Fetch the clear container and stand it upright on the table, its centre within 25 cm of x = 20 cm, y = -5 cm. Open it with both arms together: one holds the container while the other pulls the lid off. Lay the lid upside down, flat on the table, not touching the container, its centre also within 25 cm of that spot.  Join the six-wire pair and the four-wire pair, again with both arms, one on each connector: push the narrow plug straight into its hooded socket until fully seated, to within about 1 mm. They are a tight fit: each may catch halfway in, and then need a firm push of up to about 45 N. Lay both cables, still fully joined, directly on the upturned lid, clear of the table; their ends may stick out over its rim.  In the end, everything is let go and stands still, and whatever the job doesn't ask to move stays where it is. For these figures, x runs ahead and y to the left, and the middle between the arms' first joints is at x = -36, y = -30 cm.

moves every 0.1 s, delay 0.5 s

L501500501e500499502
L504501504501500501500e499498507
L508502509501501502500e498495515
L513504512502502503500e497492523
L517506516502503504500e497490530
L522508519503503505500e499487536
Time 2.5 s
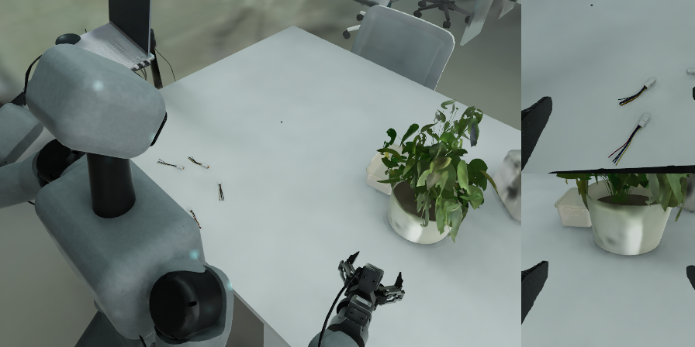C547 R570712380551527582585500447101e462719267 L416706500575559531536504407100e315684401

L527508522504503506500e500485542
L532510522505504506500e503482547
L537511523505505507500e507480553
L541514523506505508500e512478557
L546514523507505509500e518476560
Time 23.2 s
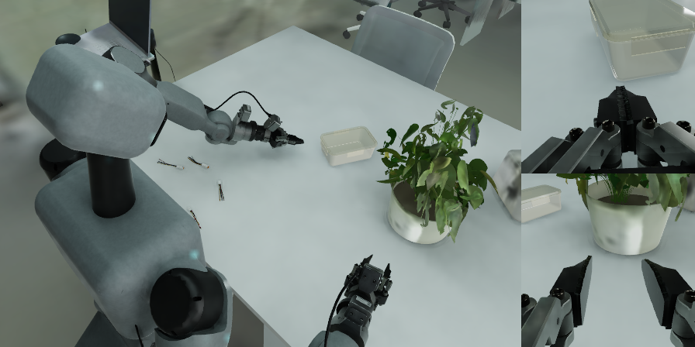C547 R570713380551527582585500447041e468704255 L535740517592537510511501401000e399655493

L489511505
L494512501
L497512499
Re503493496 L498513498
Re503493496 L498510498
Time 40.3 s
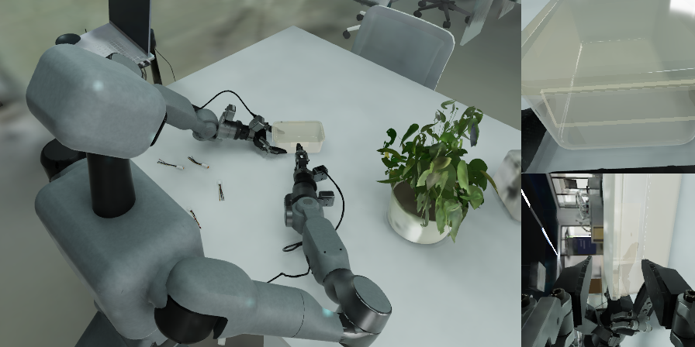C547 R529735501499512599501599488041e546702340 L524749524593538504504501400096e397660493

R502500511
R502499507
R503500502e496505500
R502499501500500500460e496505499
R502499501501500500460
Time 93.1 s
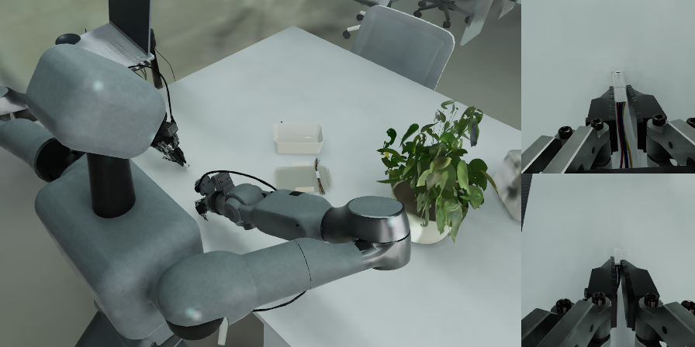C547 R453742452452566558577500564008e554655357 L437742491549584475454501411010e329664458

R518479512502502501493 L531478483500511498491
R517480512 L529480485500510498491
R517480511 L528480486501509499491
R518479511501501500493 L528479485501510499491
R518479512 L528479485501510499491
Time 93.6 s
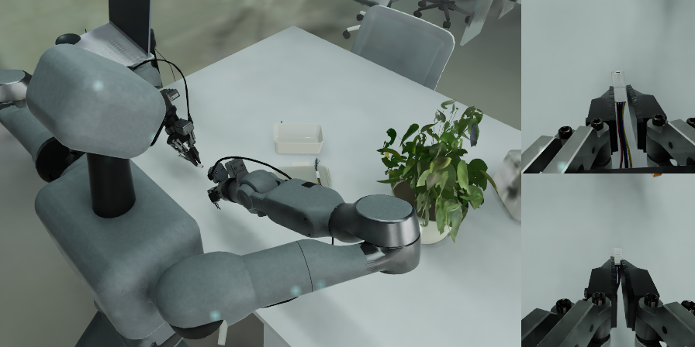C547 R463735457454566559578500562008e555649351 L450735483544584468440501420010e338658468

R515477510 L523478488500507498491
R514475508 L520475489500504498491
R514472508 L518472490500503499491
R513472507502501500493 L517471488501503499491
R507481505 L511480493501502498491
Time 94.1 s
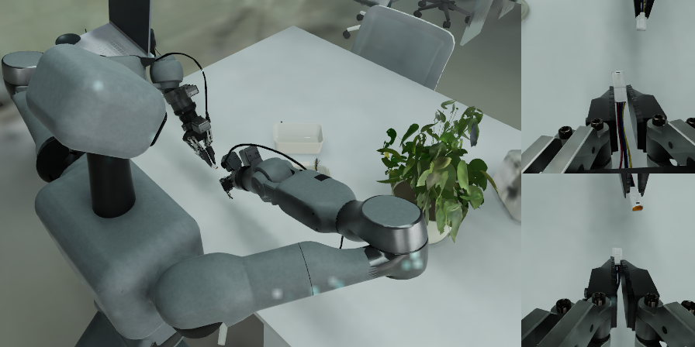C547 R472727461455566560580500560008e555645347 L463727475538584461427501431010e350651477

R500490503e498492499 L505489496
R497495501e498493501 L502495498
R498496501 L502495498
R498496500 L502495498
R497496501 L502496498
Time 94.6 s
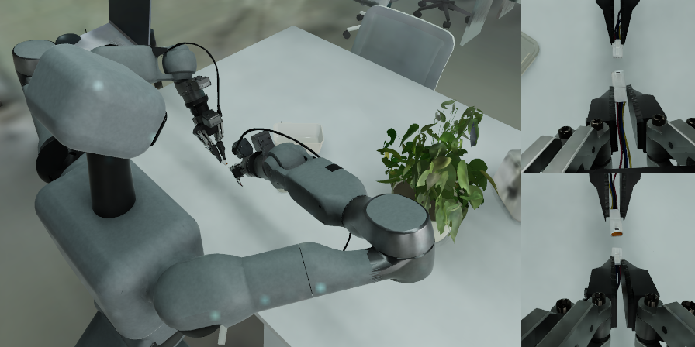C547 R479718464456566561581499559008e555640343 L470718470535584459423501436010e357646481

R498496501 L502497499
R498498501
hold
hold
hold
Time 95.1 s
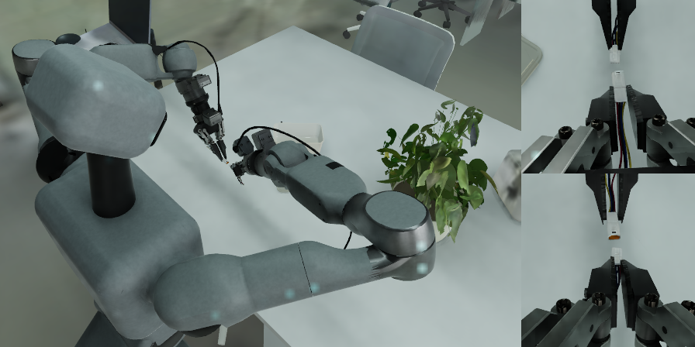C547 R480717464456566561581499559008e555638343 L471716470536584459423502436010e357646481

hold
R500499500
R501499500
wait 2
R499500503
R497500505
R497500504
R498500504
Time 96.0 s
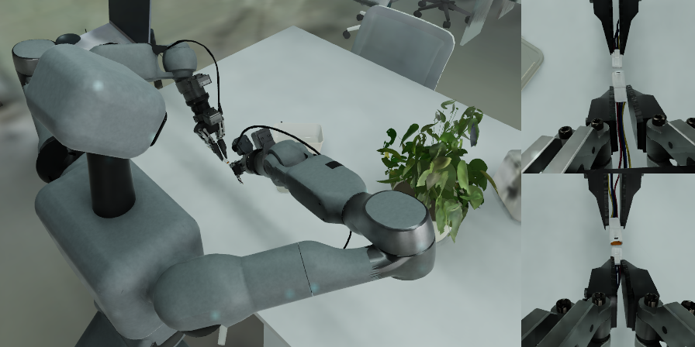C547 R479716464456565562581499559008e555638343 L471716469536584459423502436009e357646481

R497500506500500501493e497494507
R497500505e497493506
R498500502
L500500497
L500500497
L500500497
L500500497
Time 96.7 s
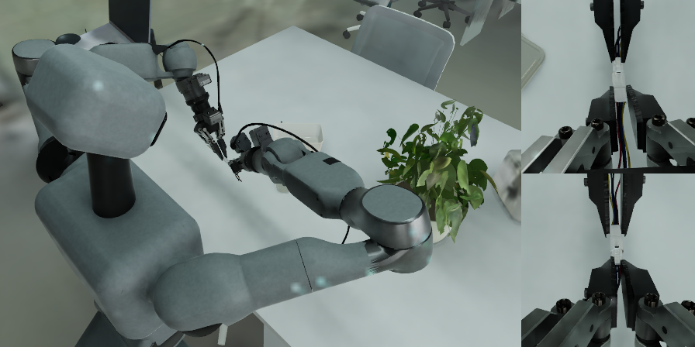C547 R478716466455565562581499559008e554637345 L471716470536584459423503436009e357646481

L500500497
L500500497
L500500497
L500500497
L500500497
L500500497
L500500497
L500500497
R495498504501499501493 L500500497
R493497506502498502493 L500500497
R492496507503498502493 L500499497
R492494507503498502493 L501498495
R490493508503498502493 L501498494
R489492509503498502493 L501498493
R489491509504498502493 L502497492
R488490509504497503493 L502496490
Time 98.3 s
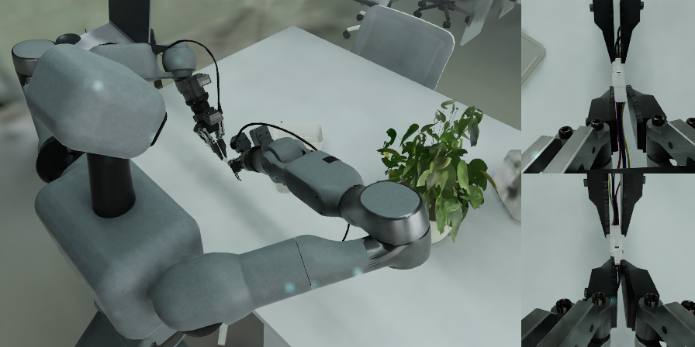C547 R477717467454564561580499560008e554637347 L471716471536584460424503436009e357646481

R488490508504498503493 L503496489498503499491
R489489506503498502493 L503496488498503499491
R489489505503498501493 L503496487498503499491
R489490504503498502493 L503496487498503499491
R490490504503499502493 L503496487498503499491
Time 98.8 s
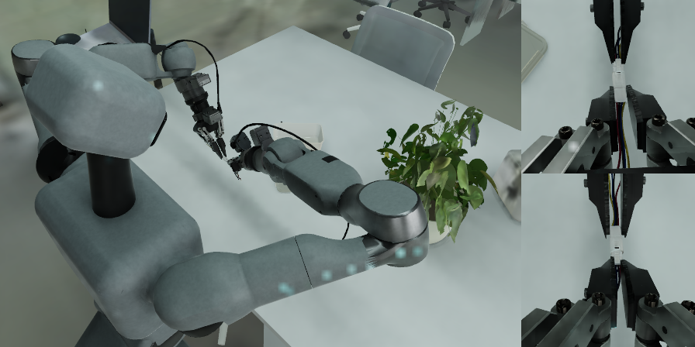C547 R477717469453563562579499561008e553638348 L470717473537585461424503435009e356646481

R490489504503499502493 L503496487498503499491
R490489504503499502493 L503496487498503499491
R490489504502499502493 L503496487498502499491
R491489504502499502493 L503496487498502499491
R491490504503498502493 L503496488498503499491
R491490504503498501493 L503496488498503499491
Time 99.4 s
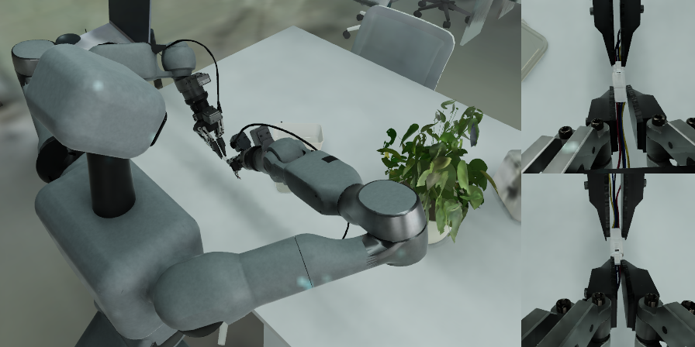C547 R476717470452562562579499561008e553639349 L470717473536585461424503435009e356646481

R491490504503499501493 L503496488498502499491
R491490504502499502493 L503496488
R491490504502499502493 L503496488498502499491
R491490504502499502493 L502496488498503499491
R491490503502499501493 L502496488499503499491
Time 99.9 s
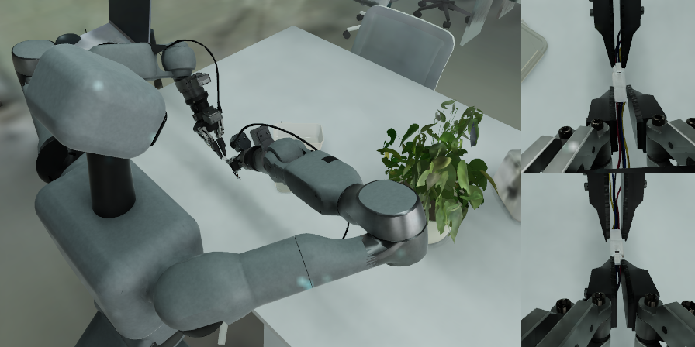C547 R476717470452562562579499562008e553639349 L470717473536585461424503435009e357646481

R491490503502499501493 L502496489
R491490504503498501493 L503497489
R491490504503498502493 L503497489
R491490504502499502493 L502497489
R491490504502499502493 L502497489
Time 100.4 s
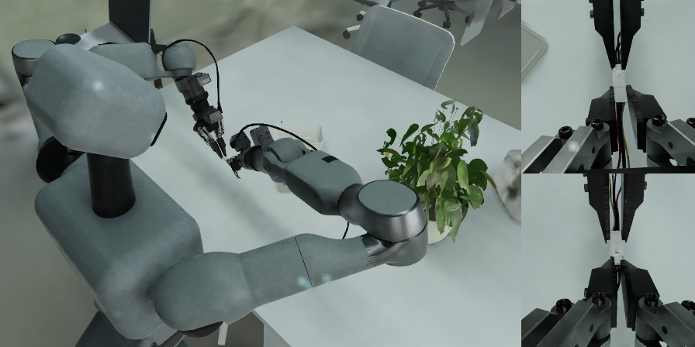C547 R476717470452562562579499561008e553639349 L470717473536585461424502435009e357646481

R491490504502499502493 L502497489
R491490504503499501493 L502497489
R491490504503499501493 L502497489
R491490504502499502493 L502497489
R491490504502498502493 L502496489
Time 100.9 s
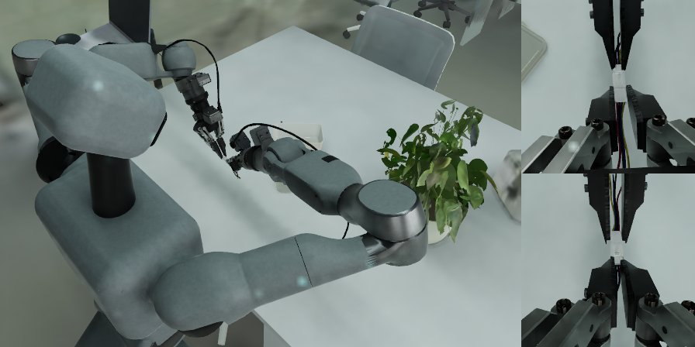C547 R476717470452562562579499562008e553639349 L470717472536585461424502435009e357646481

R491490504502498502493 L502497489
R491490504503499501493 L502497489
R491491504503499501493 L502497489
R491491503503499501493 L502497489
R491490503502498502493 L502497489
R491490503502498502493 L502497489
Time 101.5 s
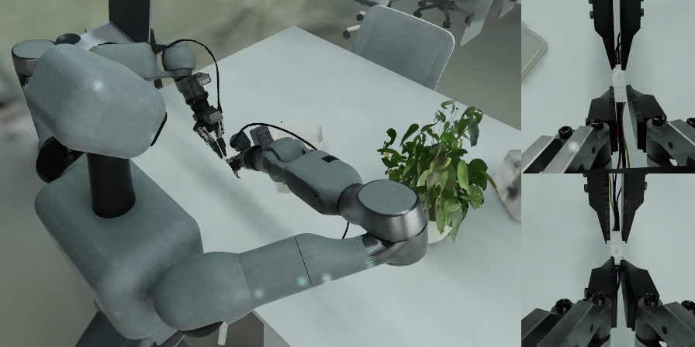C547 R476717470452562562579500562008e553639349 L470717473536585461424503435010e357646481

R492490504502499502493 L503497489
R492491504503499501493 L503497489
R491491503503499501493 L502497489
R497494495500501500493 L502497489
R503497487497502499493 L502497489
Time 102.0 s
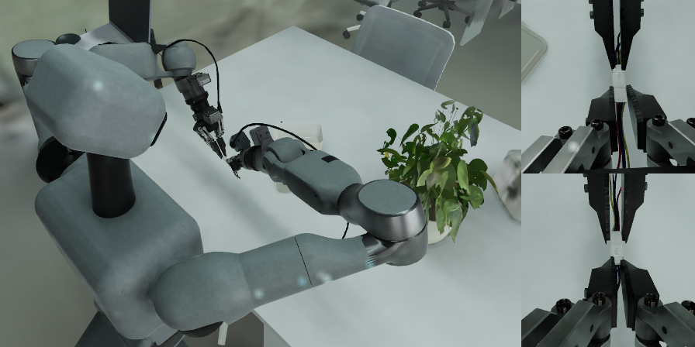C547 R476717470452562562579499562008e553639349 L470717473536585461424503435010e357646481

R503497490 L502497491499502499517
R501498497 L501499497499501500517
L500501500500500500514
L499502503500499501505
L499502503
